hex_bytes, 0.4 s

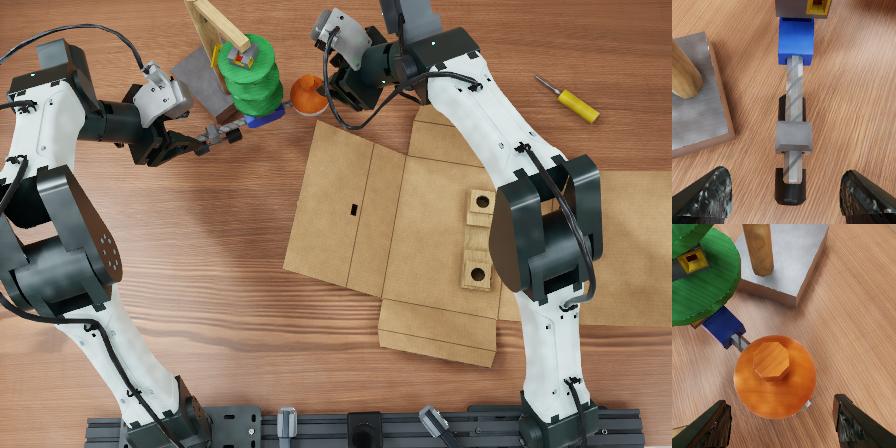R -43 752 488, -70 65 29, 39 2 92, 52. L -268 788 424, 64 72 27, 39 -1 -92, 47. Camera 890, -4 95 32, 100 5 0

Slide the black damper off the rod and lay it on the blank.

7FC7D195180380180576580182594D800800800812
